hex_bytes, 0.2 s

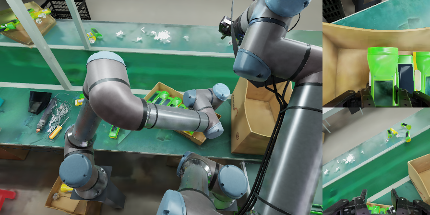R 251 384 558, 4 76 65, 84 33 -43, 49. L 196 888 508, -22 97 5, -80 -21 56, 40. Camera 936, 1 82 57, 100 -1 0

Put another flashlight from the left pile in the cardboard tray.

8008008008008008007097FE80182B800800800FFF
